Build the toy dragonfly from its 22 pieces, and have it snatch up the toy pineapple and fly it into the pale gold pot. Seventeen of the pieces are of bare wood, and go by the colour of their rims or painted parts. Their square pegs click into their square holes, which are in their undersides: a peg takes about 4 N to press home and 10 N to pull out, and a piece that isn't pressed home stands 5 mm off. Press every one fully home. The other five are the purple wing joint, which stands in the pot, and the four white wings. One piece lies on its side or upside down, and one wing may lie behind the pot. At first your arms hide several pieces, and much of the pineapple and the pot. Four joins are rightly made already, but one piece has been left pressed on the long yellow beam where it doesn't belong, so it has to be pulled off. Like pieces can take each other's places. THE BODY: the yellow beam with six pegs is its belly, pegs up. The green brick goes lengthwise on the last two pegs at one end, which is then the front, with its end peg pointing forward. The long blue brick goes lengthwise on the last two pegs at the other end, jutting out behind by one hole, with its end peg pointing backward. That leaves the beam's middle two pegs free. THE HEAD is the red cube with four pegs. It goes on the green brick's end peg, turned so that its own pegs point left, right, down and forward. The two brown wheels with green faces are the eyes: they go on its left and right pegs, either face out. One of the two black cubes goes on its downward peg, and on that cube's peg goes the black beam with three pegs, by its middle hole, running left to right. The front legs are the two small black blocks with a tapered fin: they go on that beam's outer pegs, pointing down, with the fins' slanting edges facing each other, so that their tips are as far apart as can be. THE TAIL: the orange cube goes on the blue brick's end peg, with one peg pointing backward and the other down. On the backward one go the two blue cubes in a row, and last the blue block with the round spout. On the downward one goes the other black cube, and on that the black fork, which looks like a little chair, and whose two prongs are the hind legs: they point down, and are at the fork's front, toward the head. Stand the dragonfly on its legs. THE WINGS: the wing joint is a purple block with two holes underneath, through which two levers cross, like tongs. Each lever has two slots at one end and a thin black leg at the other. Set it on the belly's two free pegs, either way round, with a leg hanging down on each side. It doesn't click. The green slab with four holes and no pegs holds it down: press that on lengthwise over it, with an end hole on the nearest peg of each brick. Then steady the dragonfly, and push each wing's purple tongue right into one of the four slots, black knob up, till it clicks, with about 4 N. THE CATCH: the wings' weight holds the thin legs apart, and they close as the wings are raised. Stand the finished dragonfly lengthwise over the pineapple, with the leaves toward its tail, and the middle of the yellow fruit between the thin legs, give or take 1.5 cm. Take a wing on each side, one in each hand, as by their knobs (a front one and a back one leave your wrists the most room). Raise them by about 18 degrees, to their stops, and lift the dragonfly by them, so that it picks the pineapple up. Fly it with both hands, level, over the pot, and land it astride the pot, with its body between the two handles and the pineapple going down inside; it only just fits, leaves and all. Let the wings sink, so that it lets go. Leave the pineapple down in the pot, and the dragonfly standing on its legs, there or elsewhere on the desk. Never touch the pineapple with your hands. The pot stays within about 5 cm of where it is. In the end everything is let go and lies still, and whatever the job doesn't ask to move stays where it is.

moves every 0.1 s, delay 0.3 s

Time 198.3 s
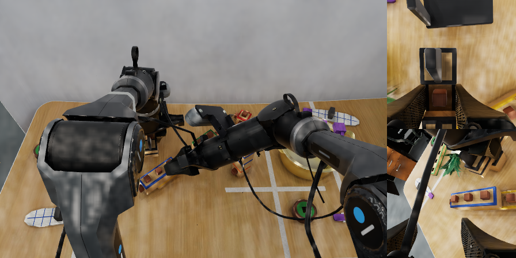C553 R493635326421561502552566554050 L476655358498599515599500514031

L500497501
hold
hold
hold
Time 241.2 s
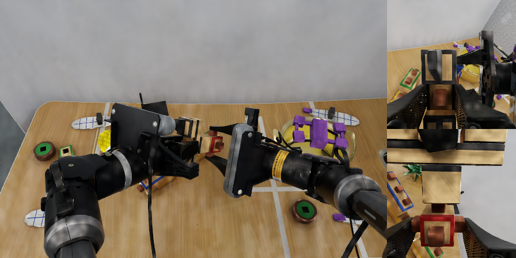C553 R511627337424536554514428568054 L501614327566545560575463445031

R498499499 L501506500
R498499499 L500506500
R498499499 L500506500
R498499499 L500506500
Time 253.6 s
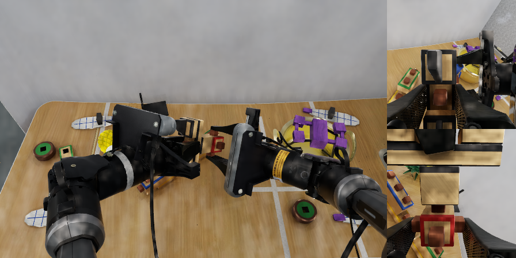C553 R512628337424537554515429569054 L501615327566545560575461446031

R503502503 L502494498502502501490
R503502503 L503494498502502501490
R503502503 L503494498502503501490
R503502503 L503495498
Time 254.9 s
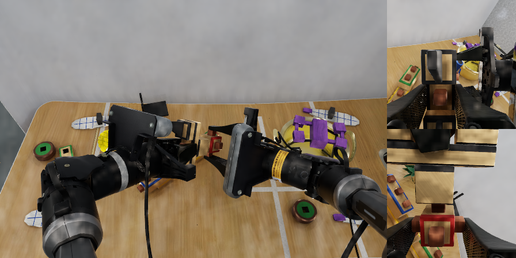C553 R511627336423535554515428568054 L501615326567546559574462445031

hold
hold
hold
hold
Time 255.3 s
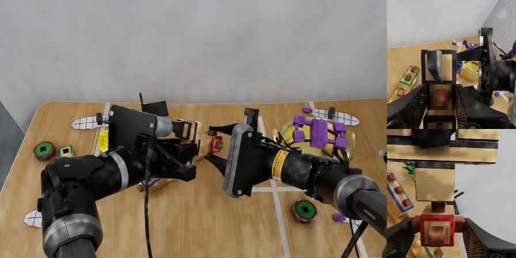C553 R511627337424536554515428568054 L501615326567545559574462445031

L498500501
L498500501
L498500501
L499501501
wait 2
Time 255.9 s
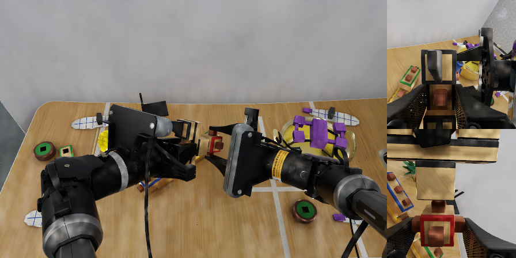C553 R511627337424536554515428568054 L500615326567545559575463445031

hold
hold
hold
hold
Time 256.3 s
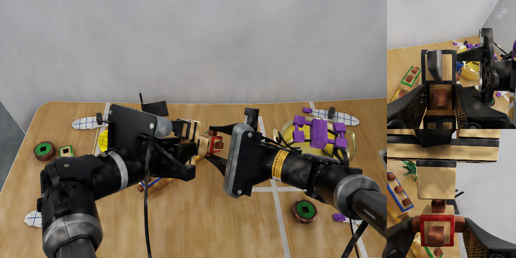C553 R511627337424536554515428568054 L500615326566545560575463445031

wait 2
L501502500
L501503500
L502503501
L502504501
L503505502
L503506502
L503507502
L503507502
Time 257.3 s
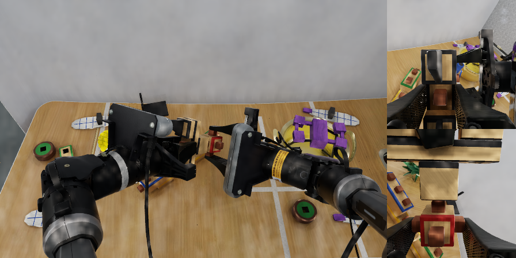C553 R511627337424536554515428568054 L501615327567545560575464444031

L502506501
R499499499 L501504500
R498498498 L501504500
R498498498 L501504500
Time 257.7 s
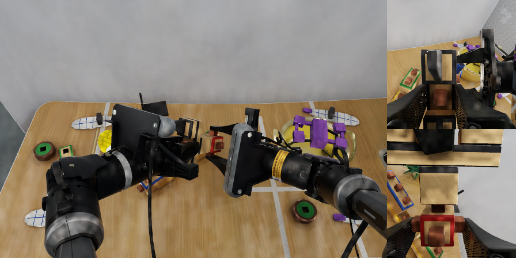C553 R512628337425537555514428568054 L501616327566544560575464444031

R498498498 L501504500
R498498498 L500504499
R498498498 L500503499
R498498498 L500503499
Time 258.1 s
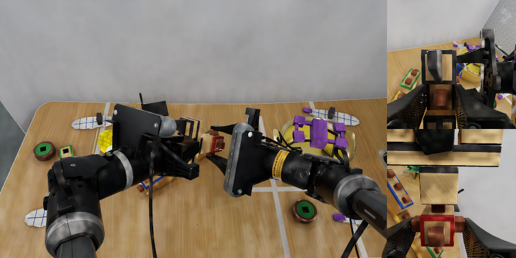C553 R512628337425537555515428568054 L502616328566544560575464444031

R498498498 L500502499
hold
hold
hold
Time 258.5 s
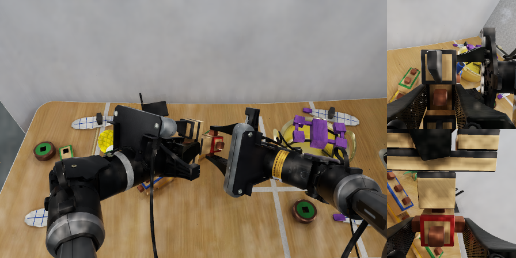C553 R511628337424536554515428568054 L502616327567544560575463445031

R499499499500499500490 L501500500
R497497498501498501490 L503500500499499501490
R495495496501497502490 L503503501498499501490
R493492495502496502490 L503506501497500500490
R492491494502496503490 L502505501497501501490
R491490494502495503490 L502502500497501502490
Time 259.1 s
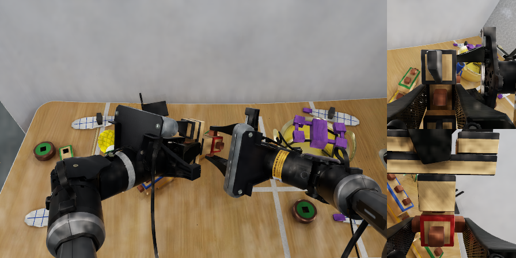C553 R511628337424536554515428568054 L502617328566545560575463445031

R492491495502496503490 L502502499498500502490
R492491495503496503490 L502502498499499501490
R491490494503495502490 L501503498500499499490
R491490494503495503490 L500505498500499498490
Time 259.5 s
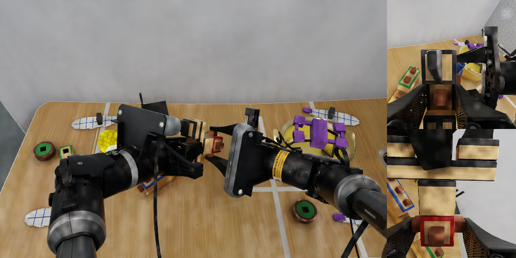C553 R511628337424536554515429569054 L503617328566546559575463445031

R491490494503495503490 L499505498499500497490
R491490494503495503490 L498504499499501498490
R491490495502496503490 L500502499498502499490
R492491495502496503490 L501502500497502500490
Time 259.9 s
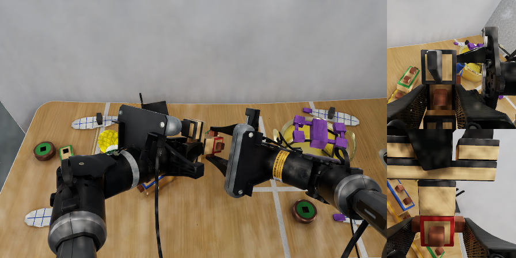C553 R512628337424537554515429569054 L503617328566546560575463446031

R493492496501497503490 L501502500498501501490
R493494495501497502490 L502503498499500501490
R499500499500500500490 L501501499500499501490
R506506504499503498490 L499499500
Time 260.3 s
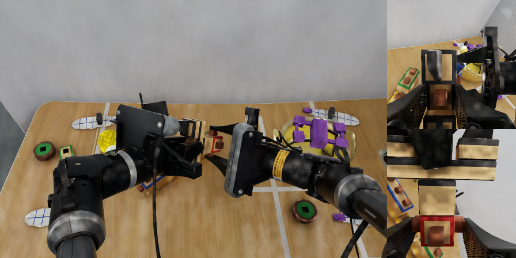C553 R511627337424536554514428568054 L503617328566545560575463445031

R505505503499503498490
R504504503
R504504503
R504504503
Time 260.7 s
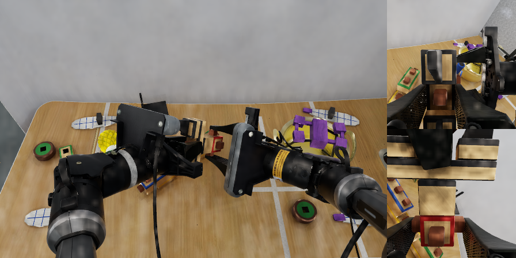C553 R511627337424536554515429568054 L503617328566546560575463445031

R504504503
R504504503
R504504503
R505503503
R505503503
R505503502
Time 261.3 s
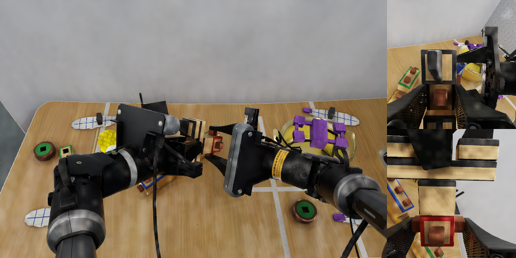C553 R511627337424536554515429569054 L503617328566546559575463446031

R504503502
R504503502
R504503502
R504502502
R503502502
R502502502
R502502502
R502502502
R502502502
R502502502
R502502502
R502502501
R502502501
R502502501
R502501501
R502502501
R502502501
R502501501
R501501501
R501501501
R501501501
hold
R500500500
R500500500 L500500500500500500520
L500500500500500500520
L500500500500500500513
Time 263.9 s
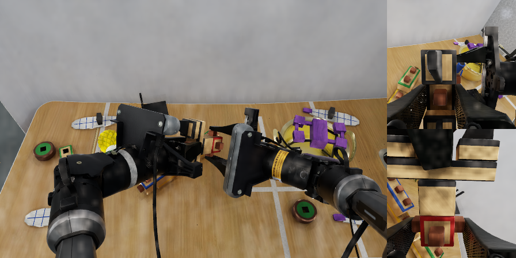C553 R511628337424537554514429568054 L503617328566546559575462446031

R496497497500498502490
R495496497500497502490 L502499499
R495497497500497502490 L502499499
R496497497500498502490
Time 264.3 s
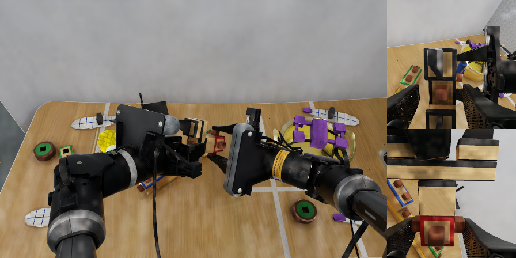C553 R513629338427539556515429568054 L502617328565547560576463446049

R503495502501502501490 L501496501
R510493508502507501490 L500493503
R525485517504517501490 L499486506
R540479525505527502490 L498479509501501499500
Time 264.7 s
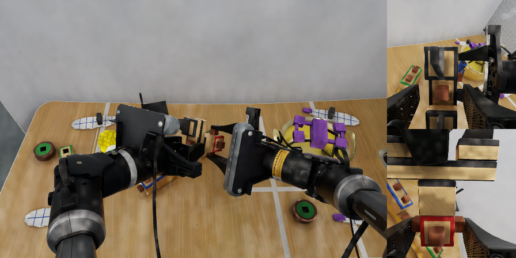C553 R512628337426537555515429568054 L502617328565547560576463447049

R558474528504537503490 L500481511497504501500
R570472527503542505490 L502485511493507503500
R578479522499545508490 L503502511486510508512
R582486519497545511490 L505517510481514512512
